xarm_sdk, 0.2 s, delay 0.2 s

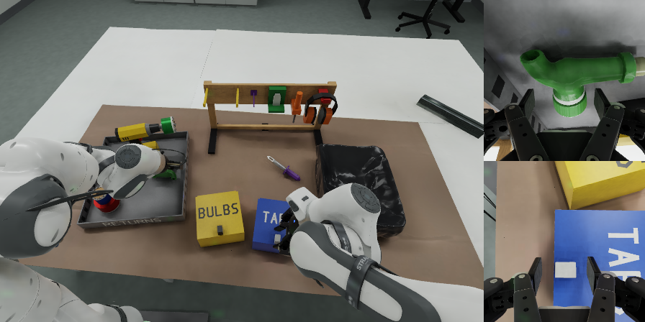R 275 -69 114, 3 42 -91, 100 -5 1, 52. L 561 369 30, 50 2 -87, -3 100 0, 73. Camera 17 7 866, 58 7 -81, 10 -100 -1
right.set_servo_cartesian([275.1, -69.5, 113.6, 179.3, -25.0, 87.5])
right.set_gripper_position(504)
left.set_servo_cartesian([561.1, 369.1, 29.8, 179.7, 30.1, -178.6])
left.set_gripper_position(705)

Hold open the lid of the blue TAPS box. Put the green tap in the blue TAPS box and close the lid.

right.set_servo_cartesian([274.5, -72.0, 112.3, 179.4, -24.8, 87.3])
right.set_gripper_position(507)
left.set_servo_cartesian([560.4, 368.8, 30.6, 179.8, 30.1, -178.5])
left.set_gripper_position(701)
